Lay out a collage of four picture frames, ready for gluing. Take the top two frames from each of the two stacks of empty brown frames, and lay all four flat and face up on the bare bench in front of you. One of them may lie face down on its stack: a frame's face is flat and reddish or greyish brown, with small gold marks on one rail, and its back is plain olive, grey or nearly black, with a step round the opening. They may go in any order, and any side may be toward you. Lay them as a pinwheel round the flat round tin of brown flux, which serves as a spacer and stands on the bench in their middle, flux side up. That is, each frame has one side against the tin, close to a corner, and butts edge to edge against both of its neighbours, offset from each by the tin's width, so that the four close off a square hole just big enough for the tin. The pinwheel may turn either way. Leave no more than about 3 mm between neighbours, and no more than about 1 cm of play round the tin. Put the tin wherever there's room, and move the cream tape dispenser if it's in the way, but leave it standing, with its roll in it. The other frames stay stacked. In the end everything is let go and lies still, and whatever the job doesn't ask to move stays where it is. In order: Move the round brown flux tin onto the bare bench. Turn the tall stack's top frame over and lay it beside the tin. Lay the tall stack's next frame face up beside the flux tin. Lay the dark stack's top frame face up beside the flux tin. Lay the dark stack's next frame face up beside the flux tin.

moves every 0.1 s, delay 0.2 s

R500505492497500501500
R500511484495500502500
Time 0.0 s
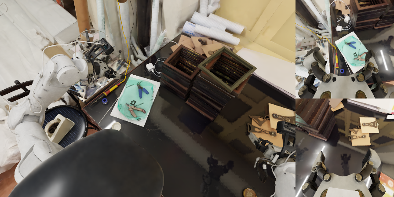C561 R616656292527560575594501466120e581664183 L463650375564557551563498423120e367660313

R500518473491500503490
R500523465488500504490e499481470
R501526459486500504485e498476464
R503529453485500504490
R501531453485500505487
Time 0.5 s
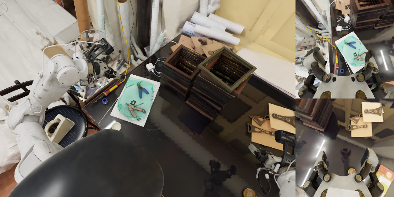C561 R616667275522575562594501466106e580659173 L463650375564557551563498423120e367660313

R501532453484500505491
R501531453484500505487
R501532453484500505491e493482478
R501530456485501505489e493483481
R501526459486501505493
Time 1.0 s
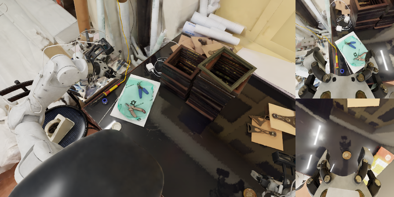C561 R616681254514590542595500467088e577652162 L463650375564557551563498423120e367660313

R501519469490500504492
R502514476493500503495
R501507488496500501500
R501502496
hold
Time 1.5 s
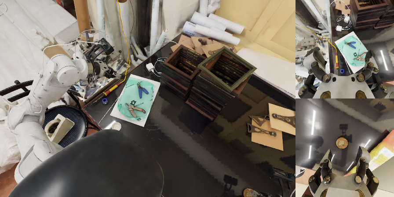C561 R616691240509596527594500467078e575647156 L463650375564557551563498423120e367660313

hold
hold
hold
hold
hold
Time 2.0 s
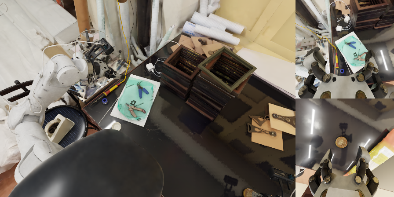C561 R616690240509596526595500467078e575646156 L463650375564557551563498423120e367660313

hold
hold
hold
hold
hold
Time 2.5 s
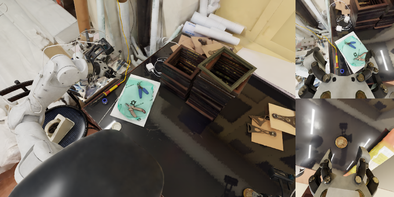C561 R616690240509596526594500467078e575646156 L463650375564557551563498423120e367660313

hold
hold
hold
hold
hold
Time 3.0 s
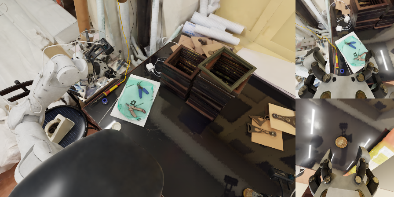C561 R616690240509596526594500467078e575646156 L463650375564557551563498423120e367660313

hold
hold
hold
hold
hold
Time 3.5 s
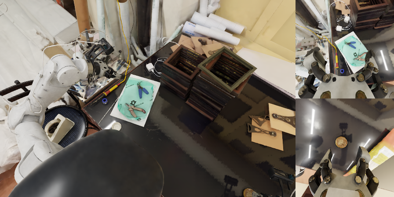C561 R616690240509596526594500467078e575646156 L463650375564557551563498423120e367660313

R497509501
R494518502
R491528502
R491532501
R492528500
R495522500
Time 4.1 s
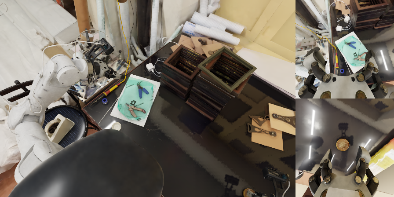C561 R614700241509596527594500467078e574646154 L463650375564557551563498423120e367660313

R498517500
R498516499
R499510499499500500460
R499504500499500500460
R499500501500500500460
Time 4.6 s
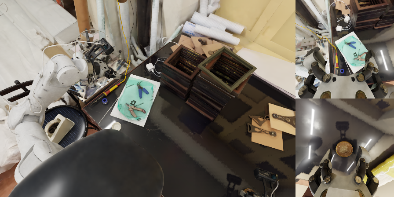C561 R612708240509596526594500467065e573646154 L463650375564557551563498423120e367660313

R499500501500500500460
R500500501500500500460
R499500501500499500460
hold
hold
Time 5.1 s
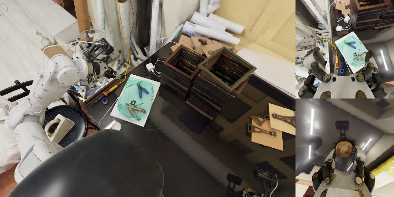C561 R612708241509596526594500466052e573646154 L463650375564557551563498423120e367660313

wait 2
R500489499
R499477497
R499470495
R499470492
R500482495
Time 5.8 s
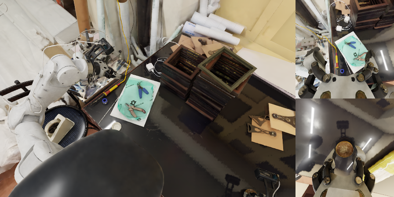C561 R611701239508596525594500467052e573646153 L463650375564557551563498423120e367660313

R501493499
hold
hold
R491500506
R483500512500498500490
R471501523500495500490
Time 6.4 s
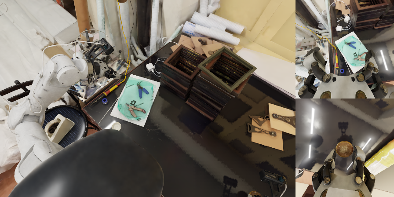C561 R610697239509596526594500466052e573645153 L463650375564557551563498423120e367660313

R463501530501494499490
R455502535501492499490
R453502537500492500490
R451502538500491500490
R451501539501491500490
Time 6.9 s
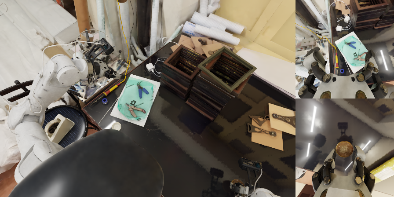C561 R589698255506596526597500477052e577649163 L463650375564557551563498423120e367660313

R451501538501492500490
R451502538500492500490
R451502538500492500490
R452501538500491499490
R455501535500492499490
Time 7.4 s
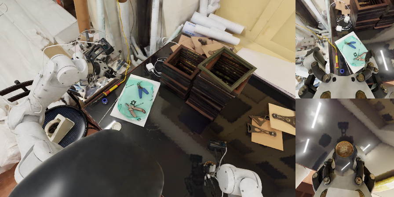C561 R566699272503596527599500489052e582653181 L463650375564557551563498423120e367660313

R459502533500493500490
R470506525500495500490
R479509517500497500490e499491522
R489512510e500487511
R496512504
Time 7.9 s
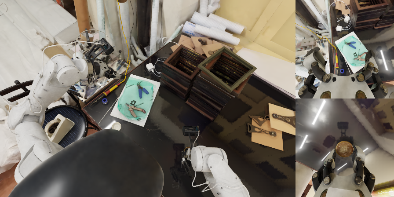C561 R547703287499596528600501500052e583653200 L463650375564557551563498423120e367660313

R500513502
R500514501
R501510500500500500523e501493499
R501504500500500500523e501491499
R503500499500500499519
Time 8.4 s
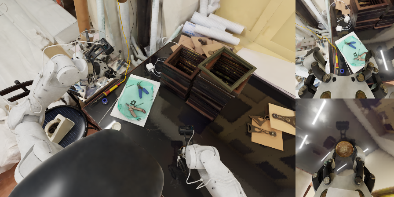C561 R545708288499596528600501501054e583651202 L463650375564557551563498423120e367660313

R502500500500500499505
hold
hold
hold
hold
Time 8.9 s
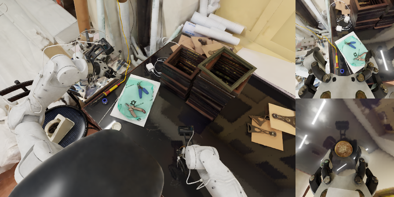C561 R546708288500596528600500501074e584648202 L463650375564557551563498423120e367660313

hold
R500489500
R500479500
R499472502
R499472502e501475500
R500483502e500480499
R504493501
R501500500
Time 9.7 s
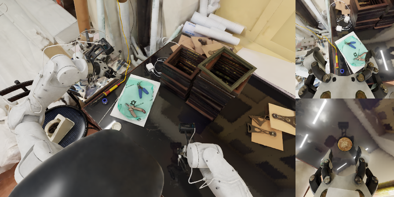C561 R546697288500596528600500501074e584643203 L463650375564557551563498423120e367660313

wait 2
R502492505501502500500
R504484510502505500500
R507471520504508499494
R510463525505510498494e495470514
R511456530507512497491e492463516
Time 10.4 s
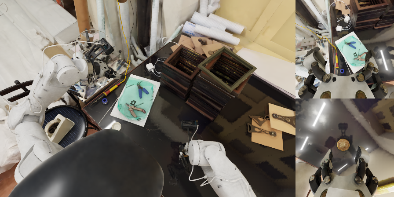C561 R548692291503596529600499494072e583638205 L463650375564557551563498423120e367660313

R515452532507513495494
R514451533507513496491
R513451533507513497494
R513451533507513497492e482464519
R513450533507513497494e478461518
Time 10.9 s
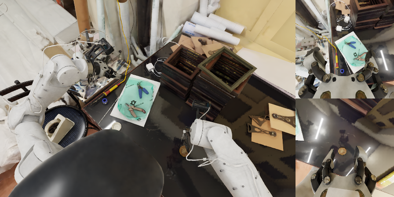C561 R555667309516591538595496468058e577622215 L463650375564557551563498423120e367660313

R517451532506514496492
R518452532507514496494
R521454531507514496491
R523455530507514497494e470473520
R527457529507515497494e467475521
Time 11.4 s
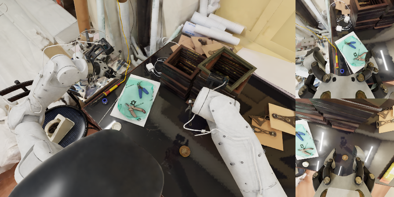C561 R563645323530585542585496448047e566609224 L463650375564557551563498423120e367660313

R533457528507515496500
R534464526506514497500
R535470523505513497500
R530479517504510498500
R524486512504508499500
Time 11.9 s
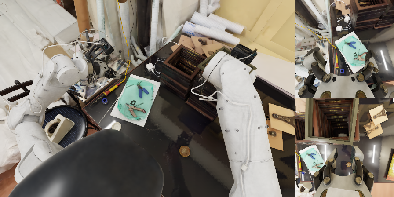C561 R579625337545579542570498428042e552602235 L463650375564557551563498423120e367660313

R513495506502505499500e486501511
R504500502e493498503
hold
hold
hold
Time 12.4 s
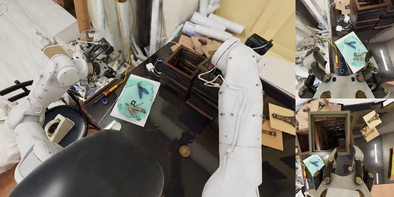C561 R585622340550577541564500423042e545603242 L463650375564557551563498423120e367660313

hold
R504507501
R509514502499500501500
R511522502
R512525503
R508522501
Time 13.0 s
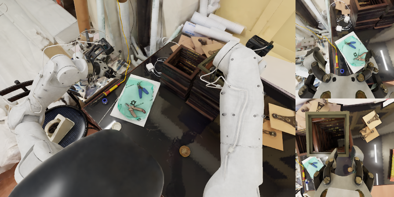C561 R588626341550577541564500423042e546604242 L463650375564557551563498423120e367660313

R504518500
R501515501
R500515500499500502500e503500497
R499510500499500502460e501498498
R502502499500501499460
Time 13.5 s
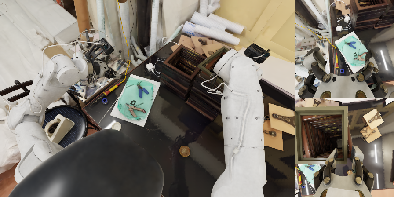C561 R590635342548578541564501423042e550607241 L463650375564557551563498423120e367660313

R499502500500500500472
R499502500499499500482
R499502499499500500482
R500502499500500500482
hold
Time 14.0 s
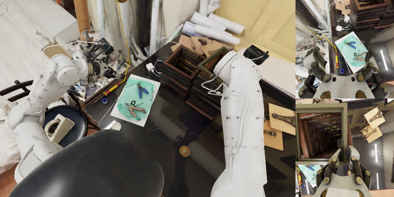C561 R590635341549578540564500423018e550606241 L463650375564557551563498423120e367660313

hold
R498490499
R497478498
R495469497
R496467494
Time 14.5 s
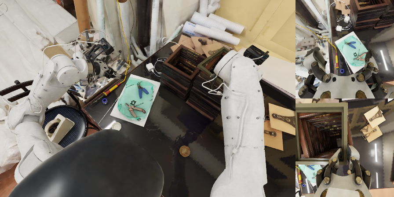C561 R589631341547579540564500424018e549605241 L463650375564557551563498423120e367660313

R498479496
R501490499
R502497500
R502497500
R502497500
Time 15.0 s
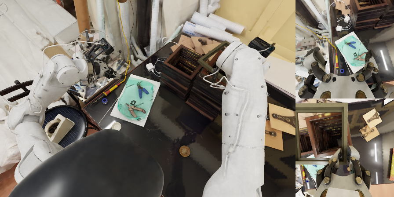C561 R588625339548578540564500423018e545603242 L463650375564557551563498423120e367660313

R501498500
R501498500
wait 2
L502500499e500500500
L508500496499502498500e501501501
L517499491498505495500e502503501
L525498486498507492500e504504502
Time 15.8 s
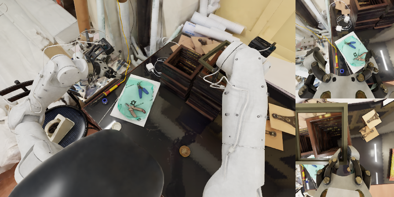C561 R588625339549578540564500423018e545603242 L465650374565557551563497422120e368661313

L532497482497508489500e505506502
L538495476495510487500e507506503
L541493471493511486500e508506504
L543489468492512484500e510507505
L545486464491512482500e511508505
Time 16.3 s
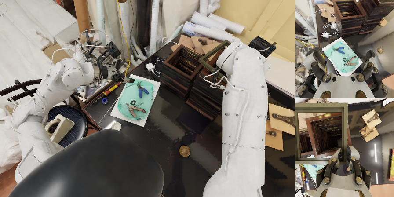C561 R588625339549578540564500423018e545603242 L482647364583544535547479414120e370663314

L544483461489512480500e512508505
L542480459487511480500e513508506
L540478460485510480500e515507507
L537476462482509480500e516507507
L533477465480508480500e516507507
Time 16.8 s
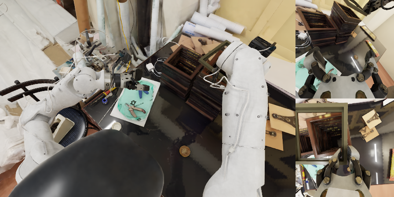C561 R588625339549578540564500423018e545603242 L506635343599511508513444418120e377667318

L529478468479507482500e517506507
L527482471477506485500e518505508
L526486476475504487500e519504508
L525493481475502490500e519503508
L524501483475501493500e519503508
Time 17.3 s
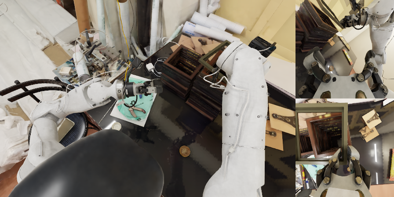C561 R588625339549578540564500423018e545603242 L519625331599483501487418445120e385670321

L524509485475500496500e519502507
L524517486475500500500e519501507
L523523486477499503500e519500507
L521529486479498505500e518499506
L519535484480498508500e517498506
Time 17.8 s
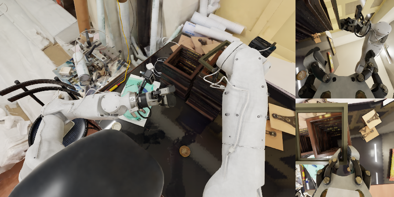C561 R588625339549578540564500423018e545603242 L531631325597481513482402488120e395671325

L516538483482498510500e516497505
L513539482485498511500e515497505
L509540483488498511500e514497504
L506538483490498511500e512497504
L504535485491498511500e512497503
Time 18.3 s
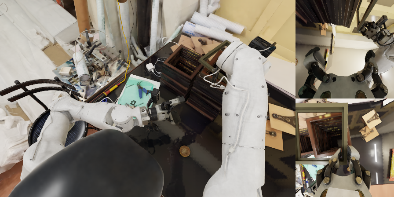C561 R588625339549578540564500423018e545603242 L538651318598503521499402519120e403670327

L502529486494498510500e510498503
L500524489496499508500e508498502
L499518490497500505500e505498501
L499511495498499503500e503499501
L500504497e502499501
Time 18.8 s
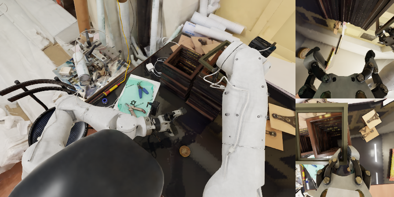C561 R588625339549578540564500423018e545603242 L538666313595521523514406530120e407669329

L501499498
hold
hold
hold
hold
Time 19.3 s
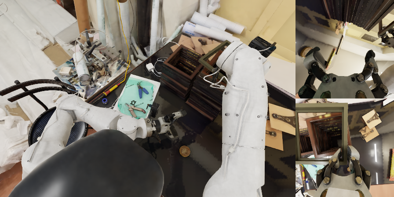C561 R588625339549578540564500423018e547602240 L539666312595522524515406531120e407668329

R495499493501500503490 L500500499500501500488
R491498487503500506490 L500500500500501500488
R485496477506499510490 L500500500500500500480
R479496470507498513490 L500500500500500500486
R474494460509498517490 L500500500500500500480
R470494455511498519490e524483431 L500500500500500500487
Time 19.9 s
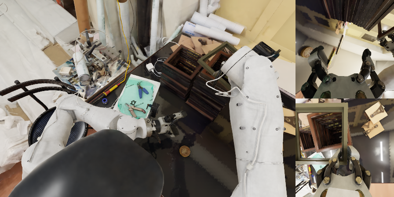C561 R583624331538580546563514423018e555599227 L539666312595522523515406531097e407668329

R470493451511498519490 L500500500500500500481
R470494446511499520490e507485421 L500500500500500500487
R471498446512500522490e513502423 L500500500500500500480
R473502451512500522490 L500500500500500500486
R474510461511498521490 L500500500500500500480
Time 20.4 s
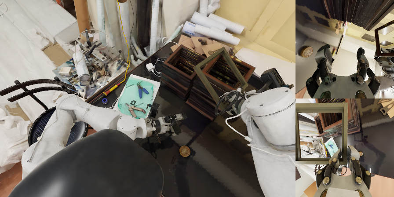C561 R567621308507577563552551432018e566597196 L539666312595522523515406531069e407668329

R474514468511498520490 L500500500500500500486
R475522475511498521490e513539457 L500500500500500500486
R476527480511498521490e508541460 L500500500500500500492
R481535484510499521490
R481539489511498521490
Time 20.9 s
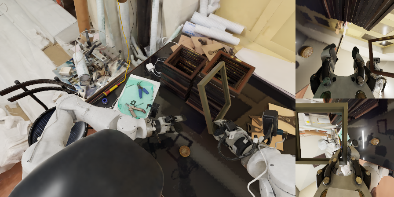C561 R555629293480560578529580447018e574615170 L539666312595522523515406531043e407668329

R483548495510499522490
R484552499509499522490
R487551502507498519490
R490547503506498517490
R492537503504499513490
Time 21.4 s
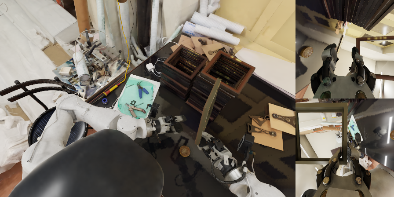C561 R547651292460529587496594467018e576636159 L539666312595522523515406531042e407668329

R494530501502500510490
R495516500501499505490
R497508499
hold
hold
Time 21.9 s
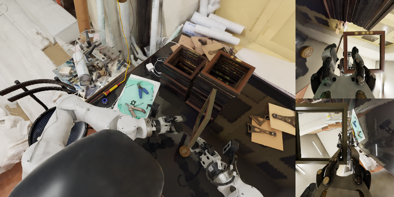C561 R545660293457521588486594470018e576640159 L539666312595522523515406531042e408668329

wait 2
L508501501
L517503503
L525504502
L528504502
L524502499500500501500
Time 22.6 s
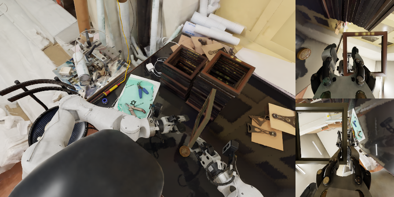C561 R545661293456521587486594470018e577639159 L544667313595522523514406531042e413669329

L518502499
L514501497
L512501496
L507501497500500501460
L503501500500500501460
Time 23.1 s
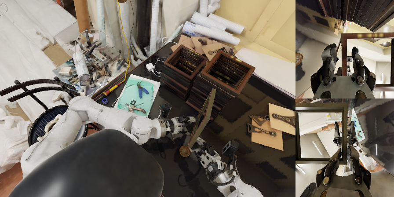C561 R545661293456521587486594470018e577639159 L554668311595523523515406531042e422670328

L501501502500500500472
L500500501500500500483
L500500501500499500483
L500500501500499500483
hold
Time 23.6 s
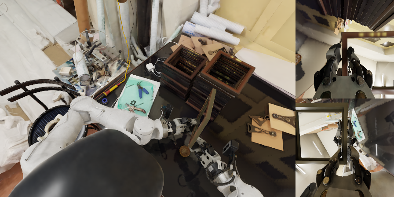C561 R545661293456521588485594470018e577639159 L554668311594524523516406531018e423670328

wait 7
R499500500500500500524
R499500500500500500524
R500500500500500500519
hold
hold
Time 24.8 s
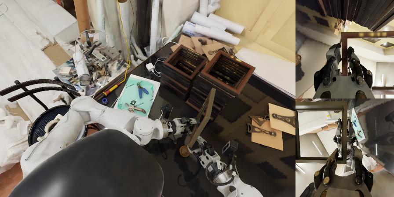C561 R544661293456521587486594470040e576640158 L554668312594523524515406532018e424670328

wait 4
R510500494
R519499488
R529497486
R531495486500501498500
R530489498498501492500
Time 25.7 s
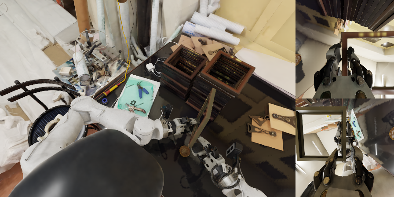C561 R551661289455522587486594469040e576641157 L554668311594523523515406532018e424670328

R526483509497501487500
R522477520494499481500
R521475526492499478500
R521472529492499476500
R522473529492499476500
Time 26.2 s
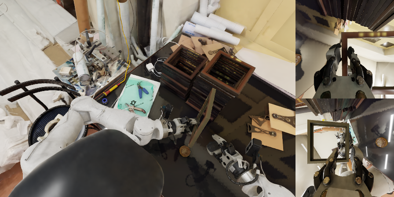C561 R564654294463540584508591460040e577633163 L554668311594523523515406532018e424670328

R522473530492499476500e501461541
R522473530492499477500e497464543
R521474531492499478500 L499501499502502500490
R522476531491500477500 L499502497504504500490
R521476532491499476500 L497505496508506500490
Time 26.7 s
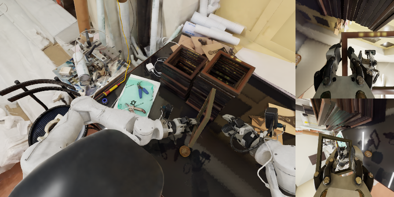C561 R576642309484565575544572447040e576612184 L554668311595523522516406531018e423669328

R522478532491499476500 L496506493511508501490
R523480533491500477500 L495509490514511501490
R523482533491500477500 L494509488516514501490
R522485534491500477500 L493512488517515502490
R522486534491500477500 L493511488518515501490
